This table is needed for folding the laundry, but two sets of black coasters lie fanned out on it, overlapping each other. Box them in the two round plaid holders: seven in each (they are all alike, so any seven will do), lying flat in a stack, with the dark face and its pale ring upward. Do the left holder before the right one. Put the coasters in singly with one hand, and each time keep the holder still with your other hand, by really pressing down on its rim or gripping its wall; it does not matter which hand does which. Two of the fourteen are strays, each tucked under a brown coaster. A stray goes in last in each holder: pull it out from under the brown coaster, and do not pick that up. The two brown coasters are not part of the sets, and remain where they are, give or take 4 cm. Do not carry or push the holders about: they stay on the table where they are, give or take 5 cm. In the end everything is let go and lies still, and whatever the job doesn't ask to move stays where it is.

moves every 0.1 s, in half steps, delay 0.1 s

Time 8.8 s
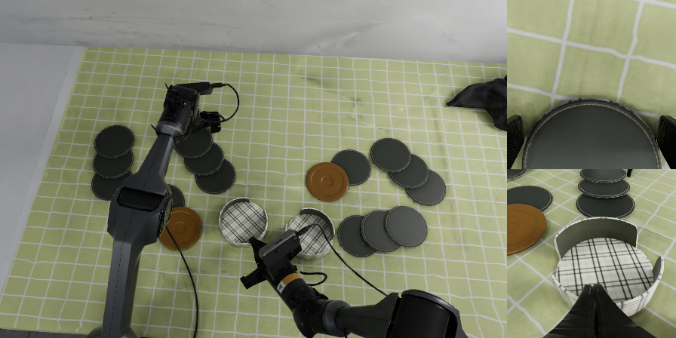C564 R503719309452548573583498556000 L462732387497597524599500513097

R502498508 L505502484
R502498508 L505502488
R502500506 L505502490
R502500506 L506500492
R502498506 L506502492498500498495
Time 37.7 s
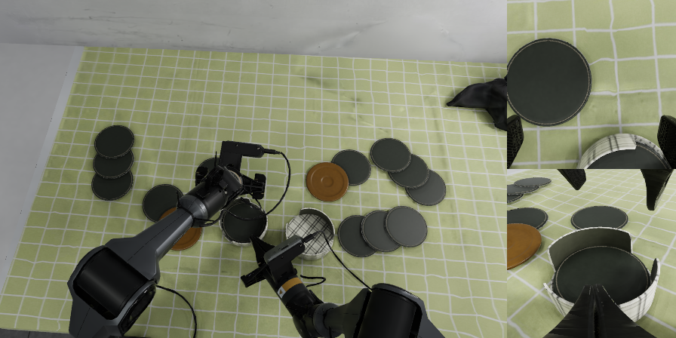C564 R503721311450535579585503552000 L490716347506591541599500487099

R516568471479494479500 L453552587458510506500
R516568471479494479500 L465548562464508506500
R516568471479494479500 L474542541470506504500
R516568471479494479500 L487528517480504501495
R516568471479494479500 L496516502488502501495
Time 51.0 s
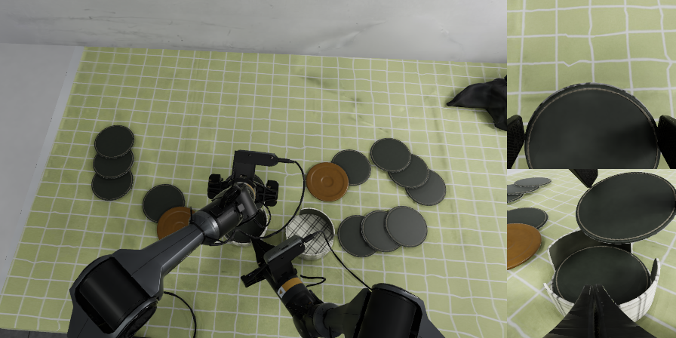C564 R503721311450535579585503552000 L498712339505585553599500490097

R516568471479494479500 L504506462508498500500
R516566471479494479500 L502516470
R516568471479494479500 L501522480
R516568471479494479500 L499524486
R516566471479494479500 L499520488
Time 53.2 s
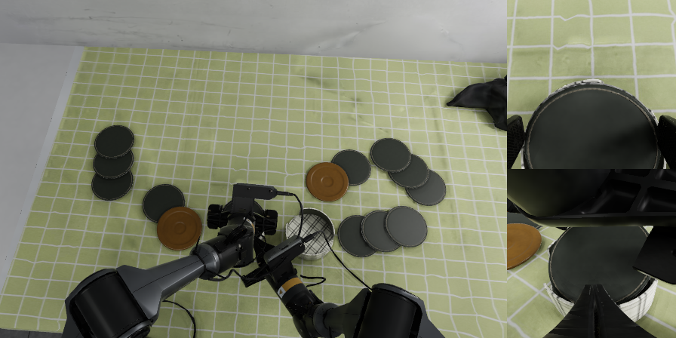C564 R503721311450535579585503552000 L497720328505582557600501491097

R516568471479494479500 L500500500500500500514
R516568471479494479500
R516568471479494479500
R516568471479494479500
R516568471479494479500
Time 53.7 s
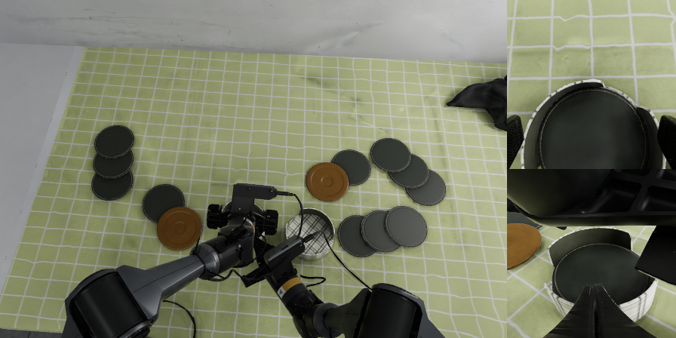C564 R503721311450535579585503552000 L497720328505582557600501491099

R516568471479494479500
R516568471479494479500 L485484511498500500500
R516568471479494479500 L467470524496500500500
R516568471479494479500 L438466543492498500500
R516568471479494479500 L417470561492496500500
R516568471479494479500 L402482570492496500500
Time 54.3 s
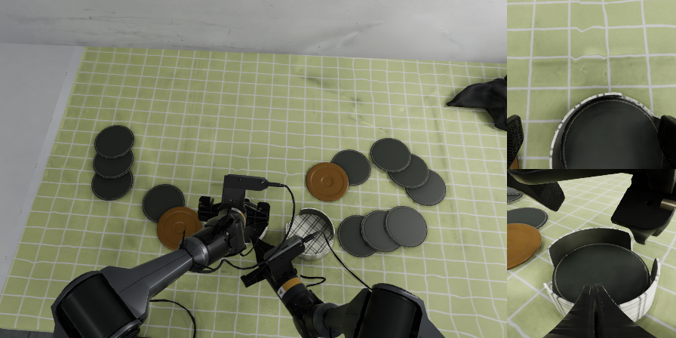C564 R503721311450535579585503552000 L491716332504584554600501491099

R516568471479494479500 L398492574492498500500
R516568471479494479500 L396498578492500498500
R516568471479494479500 L398500580492500498500
R516568471479494479500 L398506580492500498500
R516568471479494479500 L396508578492500498500
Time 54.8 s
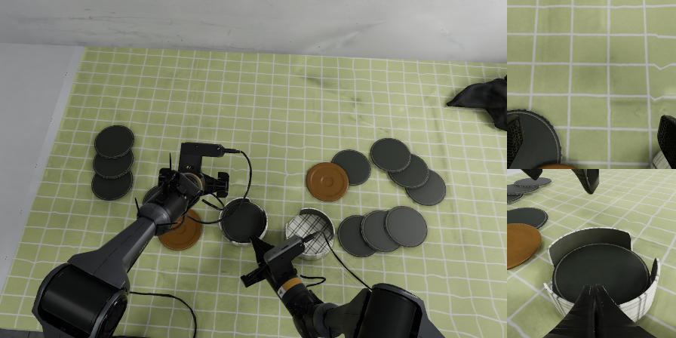C564 R503721311450535579585503552000 L468714347502587549600501494099

R516568471479494479500 L396510578490498499500
R516568471479494479500 L394510576490498499500
R516568471479494479500 L394512574488498499500
R516568471479494479500 L392512572488498499500
R516568471479494479500 L392512572488498499500
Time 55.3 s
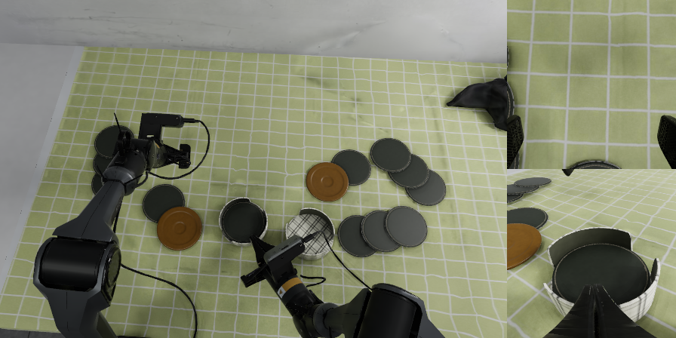C564 R503721311450535579585503552000 L446715363502590544600500496099

R516568471479494479500 L394512572490498499500
R516568471479494479500 L394514572488498499500
R516568471479494479500 L394516570486498497500
R516568471479494479500 L403524561484498497500
R516568471479494479500 L415532553480498497500
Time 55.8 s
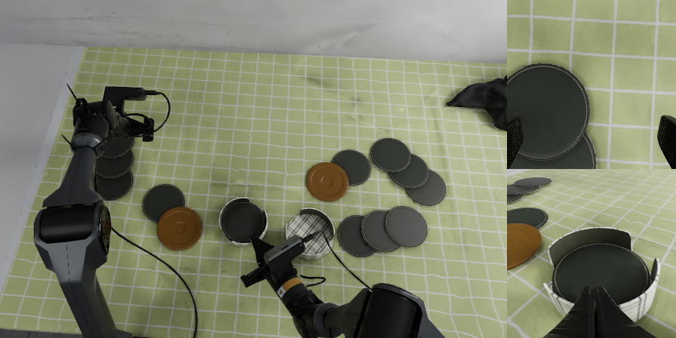C564 R503721311450535579585503552000 L423717380500593538600500499099

R516568471479494479500 L438536539480500497500
R516568471479494479500 L455536527480500497500
R516568471479494479500 L474526509486500497495
R516568471479494479500 L488514499492500498495
R516566471479494479500 L494506496496500498495
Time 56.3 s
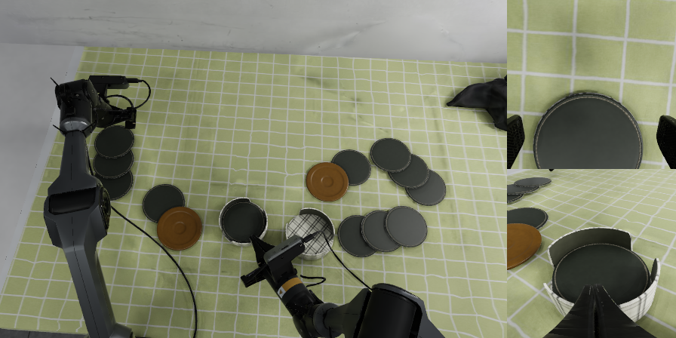C564 R503721311450535579585503552000 L412723387501596528600499500096

R516568471479494479500 L496502498
R516568471479494479500 L496502498
R516568471479494479500 L496504498
R516568471479494479500 L496504498
R516568471479494479500 L496504498
R516568471479494479500 L496506498498502500506
R516568471479494479500 L496506498498502500506
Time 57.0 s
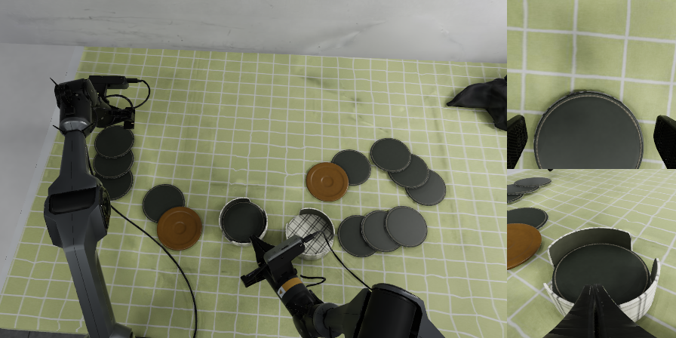C564 R503721311450535579585503552000 L412723387501596527600499500094

R516568471479494479500 L496504498
R516568471479494479500 L496504498
R516568471479494479500 L496502498
R516568471479494479500 L496502500
R516568471479494479500 L496502498
R516568471479494479500 L496504498
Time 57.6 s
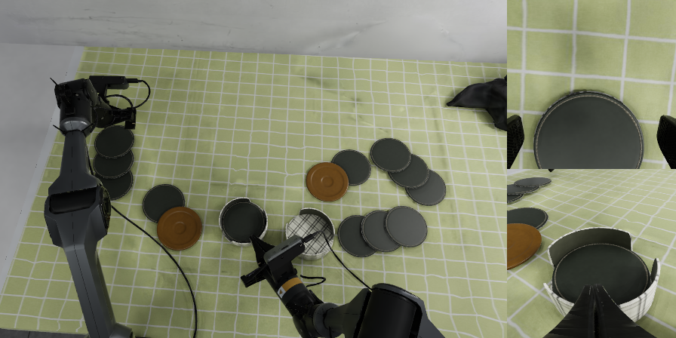C564 R503721311450535579585503552000 L412723387501596527600499500098

R516568471479494479500 L496504498
R516568471479494479500 L496504498
R516568471479494479500 L496504498
R516568471479494479500 L496504498
R516568471479494479500 L496504498
R516568471479494479500 L496504498
R516568471479494479500
R516568471479494479500
R516568471479494479500
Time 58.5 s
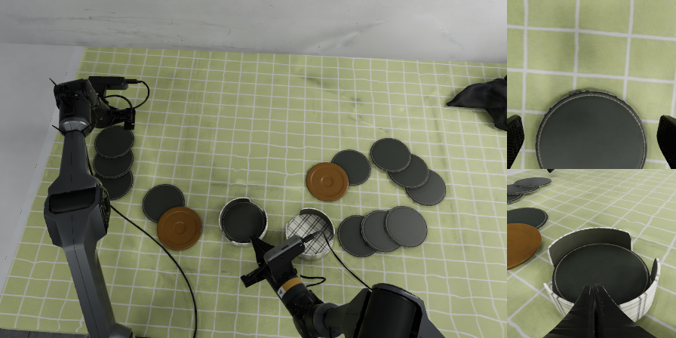C564 R503721311450535579585503552000 L412724387501596526600499500098

R516568471479494479500
R516568471479494479500 L501518510498500498500
R516568471479494479500 L501536516496500498500
R516568471479494479500 L503538514494500498500
R516566471479494479500 L504536506494500498500
R516568471479494479500 L506528500494500498500
R516568471479494479500 L506516496
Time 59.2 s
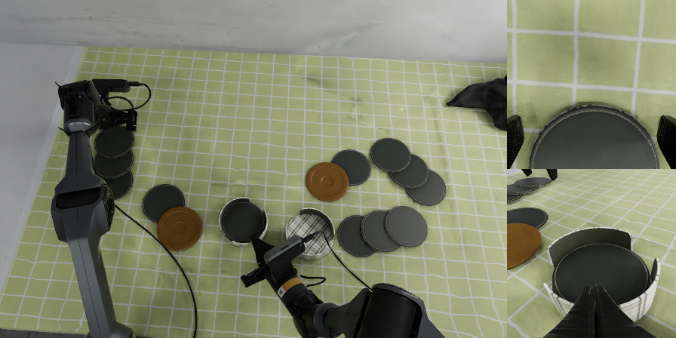C564 R503721311450535579585503552000 L411730389502597523600498499098

R516568471479494479500 L506510492
R516568471479494479500 L505504488
R516566471479494479500 L505504484498500500500
R516568471479494479500 L505504486
R516568471479494479500 L503504484
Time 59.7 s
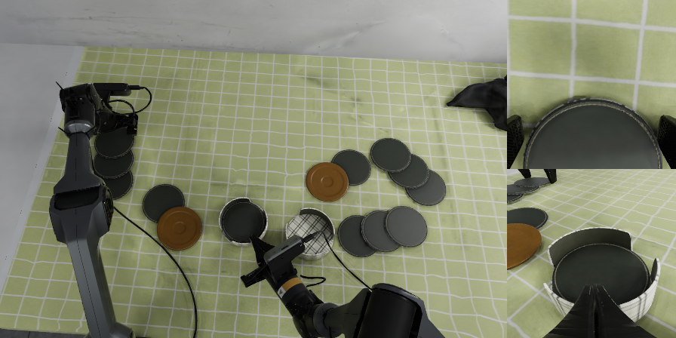C564 R503721311450535579585503552000 L411731387502597522600498500098

R516568471479494479500 L503504482
R516568471479494479500 L503504484
R516568471479494479500 L501504488
R516566471479494479500 L502502492500500500495
R516568471479494479500 L502504494498500500495
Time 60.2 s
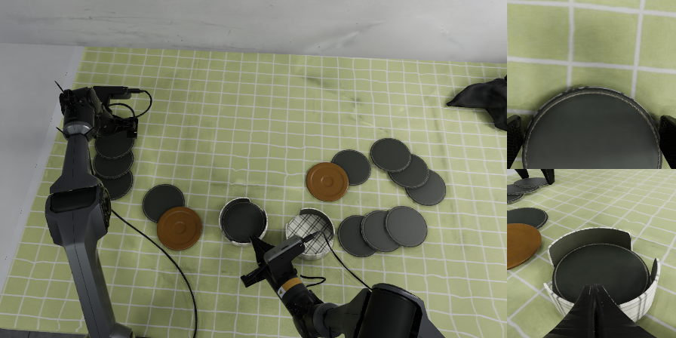C564 R503721311450535579585503552000 L412731384502598522600498500098

R516568471479494479500 L502504496498500500490
R516568471479494479500 L500502496498500500495
R516568471479494479500 L502502496498500500495
R516568471479494479500 L502504496498500500495
R516568471479494479500 L502502496500500500505
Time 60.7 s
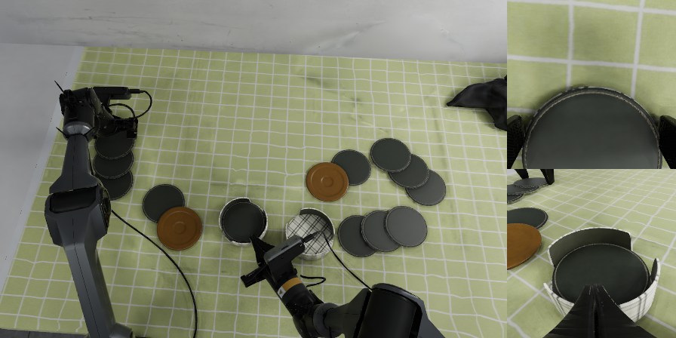C564 R503721311450535579585503552000 L412731384502598522600498500097

R516568471479494479500 L500502496
R516568471479494479500 L500504496
R516568471479494479500 L502504496
R516568471479494479500 L502504496
R516568471479494479500 L500504496
R516568471479494479500 L500504496
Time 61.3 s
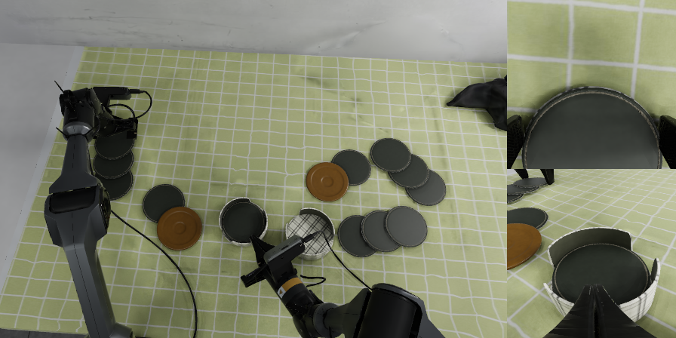C564 R503721311450535579585503552000 L412731384502597522600498500097

R516568471479494479500 L502504496
R516568471479494479500 L502504496
R516568471479494479500 L500504496
R516568471479494479500 L500504496
R516568471479494479500 L502502496
R516568471479494479500 L502504496
R516568471479494479500 L502504496
R516568471479494479500 L500504496
R516568471479494479500 L500504496
R516568471479494479500 L500504496
R516568471479494479500 L500502496
R516568471479494479500 L500504496
R516568471479494479500 L502502498
R516568471479494479500 L500502498
R516568471479494479500 L502504496
R516568471479494479500 L502504496
R516568471479494479500 L500502496
R516568471479494479500 L500494496
R516568471479494479500 L502484496
R516568471479494479500 L515470489504500500500
R516568471479494479500 L529454482512502499500
R516568471479494479500 L551434475524502501500
R516568471479494479500 L569420474534502500500
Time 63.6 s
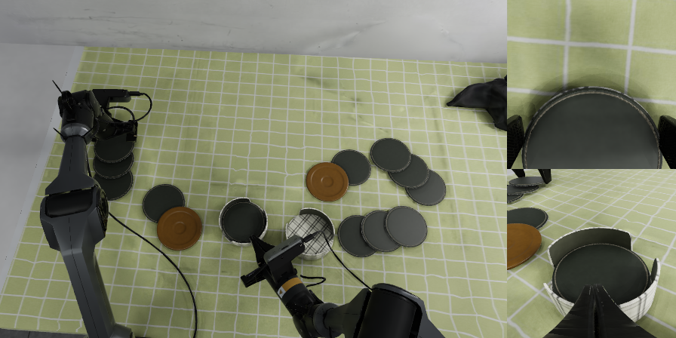C564 R503721311450535579585503552000 L413728380502597523600498500097

R516568471479494479500 L583424475534504498500
R516568471479494479500 L583434475532504498500
R516566471479494479500 L579444474528502498500
R516568471479494479500 L553462485520500497500
R516568471479494479500 L557470483516498497500
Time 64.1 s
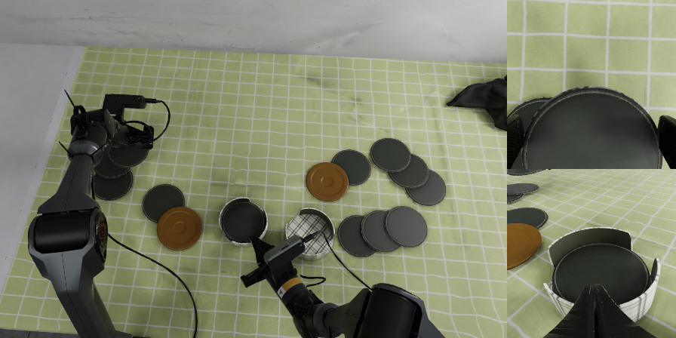C564 R503721311450535579585503552000 L427717373502592539600499496097

R516568471479494479500 L565474476516500497500
R516568471479494479500 L574476468516498497500
R516566471479494479500 L557478481512500499500
R516566471479494479500 L557482479512500499500
R516568471479494479500 L563486472510500499500
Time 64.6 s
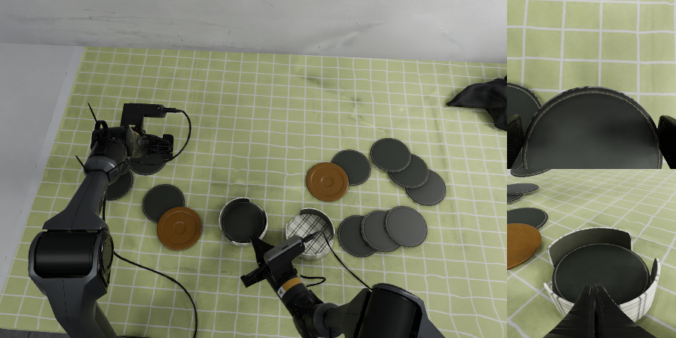C564 R503721311450535579585503552000 L439714367504589545600498495097

R516568471479494479500 L572488466510500499500
R516568471479494479500 L557488479510500499500
R516568471479494479500 L557488479510500497500
R516566471479494479500 L563488472510500497500
R516568471479494479500 L574488466512500497500
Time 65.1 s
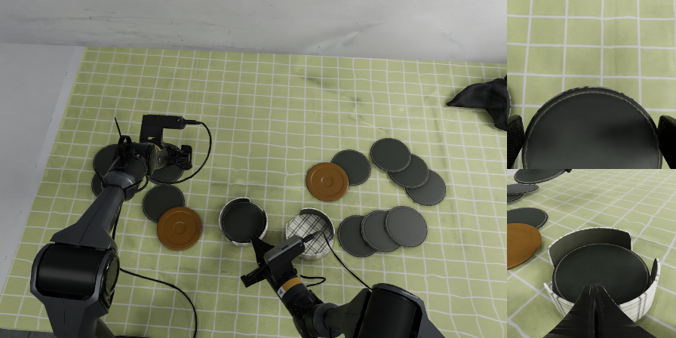C564 R503721311450535579585503552000 L451713360503588548600499495097

R516568471479494479500 L559488477510502497500
R516568471479494479500 L559488477510502497500
R516568471479494479500 L565488472510500497500
R516568471479494479500 L576488464510500497500
R516568471479494479500 L559488475508500498500
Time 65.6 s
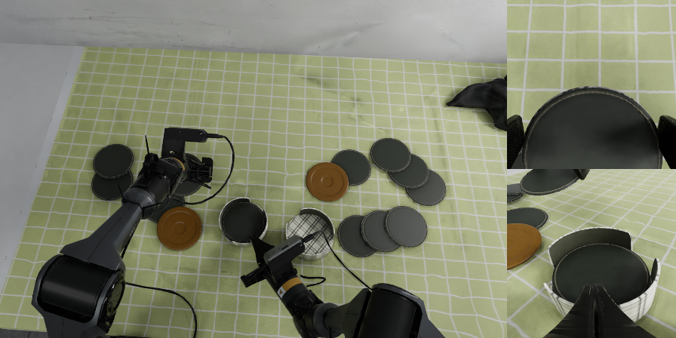C564 R503721311450535579585503552000 L462713354503586551600500494097

R516568471479494479500 L557488475510500497500
R516568471479494479500 L564490468510502497500
R516568471479494479500 L576490462510502495500
R516568471479494479500 L559490473508502496500
R516568471479494479500 L556492471506500496500
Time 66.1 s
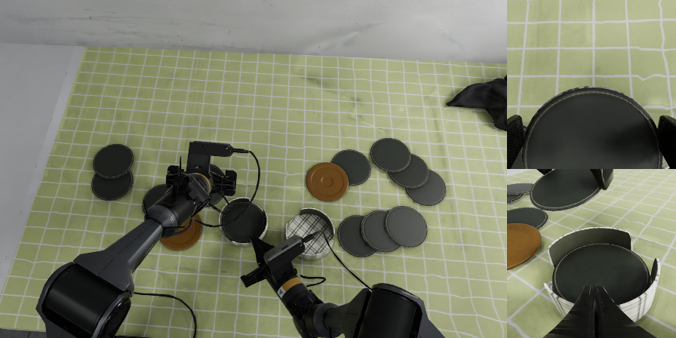C564 R503721311450535579585503553000 L475713347503584555600501492097

R516568471479494479500 L562494465506500498500
R516568471479494479500 L572494456506500498500
R516568471479494479500 L550494469
R516568471479494479500 L550498469
R516568471479494479500 L554504467504500500500
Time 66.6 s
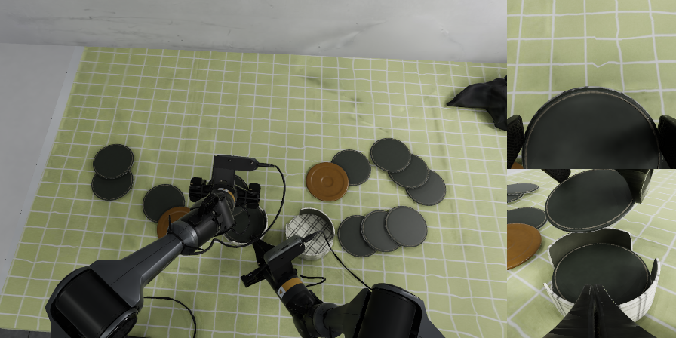C564 R503721311450535579585503553000 L489712340506581558600500490097

R516568471479494479500 L550504469
R516568471479494479500 L545508477
R516568471479494479500 L539510482
R516568471479494479500 L525516483
R516568471479494479500 L515520483
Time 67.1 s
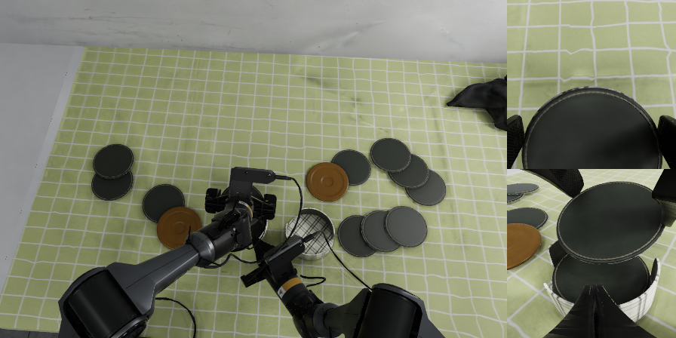C564 R503721311450535579585503553000 L497714335506580559599500490097

R516568471479494479500 L505522482
R516568471479494479500 L501524480
R516568471479494479500 L501520482
R516568471479494479500 L503514488
R516568471479494479500 L505512488
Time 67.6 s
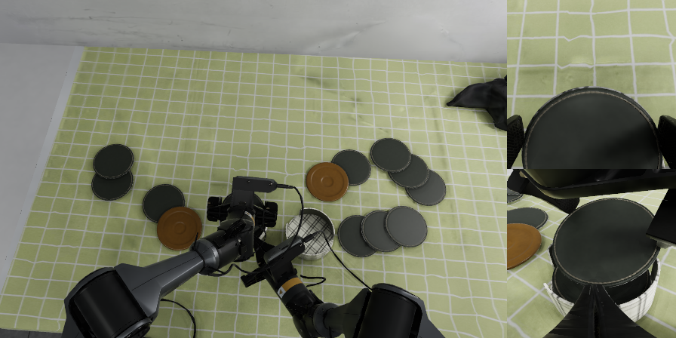C564 R503721311450535579585503553000 L497717332504580560600501491097

R516568471479494479500 L505512486
R516568471479494479500 L505514482
R516568471479494479500 L505512482
R516568471479494479500 L507508488
R516568471479494479500 L508504492
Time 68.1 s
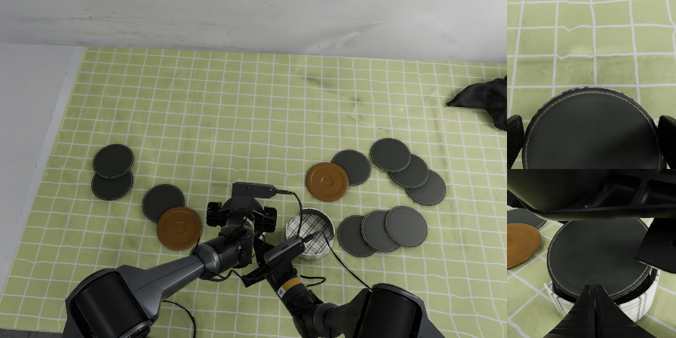C564 R503721311450535579585503553000 L497719329504580560600501491097

R516568471479494479500 L506502496
R516568471479494479500 L506502496
R516568471479494479500 L506502496
R516568471479494479500 L506502496
R516568471479494479500 L506502496
R516568471479494479500 L506502496
R516568471479494479500 L504502496
R516568471479494479500
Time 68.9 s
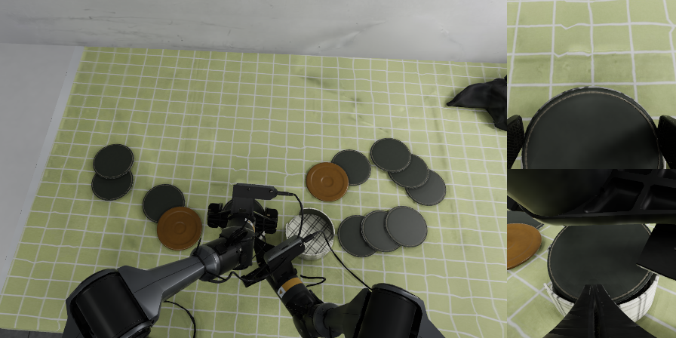C564 R503721311450535579585503553000 L498719329505580560600501491097

R516568471479494479500
R516568471479494479500
R516568471479494479500
R516568471479494479500 L500500500502500500514
R516568471479494479500
R516568471479494479500
R516568471479494479500
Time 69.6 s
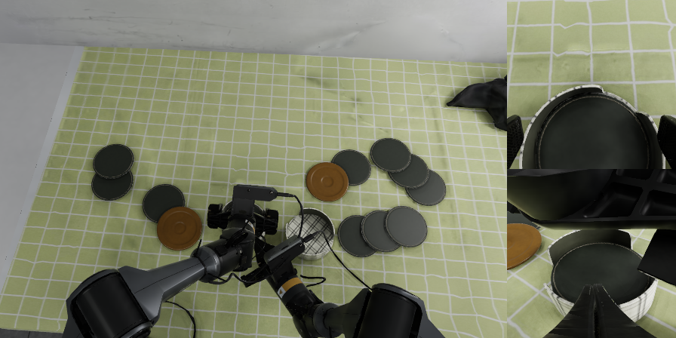C564 R503721311450535579585503553000 L498719329505580560600501491099

R516568471479494479500
R516568471479494479500
R516566471479494479500 L480484509496500500500
R516566471479494479500 L463468520494500500500
R516568471479494479500 L430464538490498501500
R516568471479494479500 L407466553488496499500
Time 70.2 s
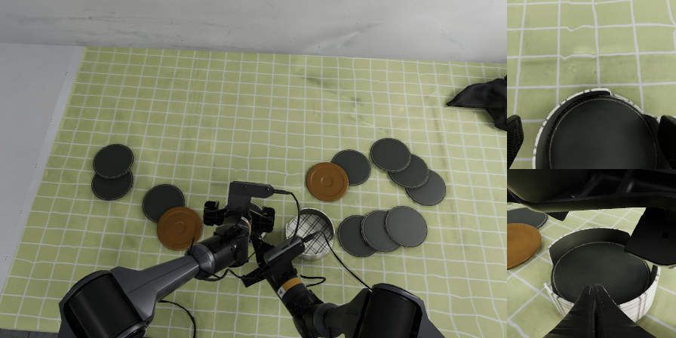C564 R503721311450535579585503553000 L494717330505581558600501490099

R516568471479494479500 L391478562486496499500
R516568471479494479500 L388488566486498499500
R516568471479494479500 L388494568486498497500
R516568471479494479500 L388496568488498497500
R516568471479494479500 L388502568488500497500
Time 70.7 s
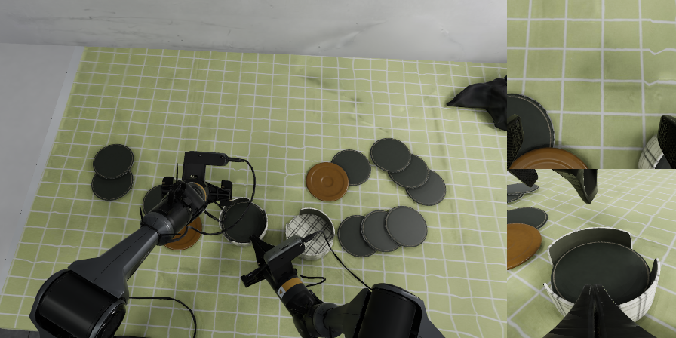C564 R503721311450535579585503553000 L472715341502587550600501494099

R516568471479494479500 L386504568486500499500
R516568471479494479500 L384506569484498499500
R516568471479494479500 L384506567484498499500
R516568471479494479500 L383506563484498499500
R516568471479494479500 L381506563484498497500
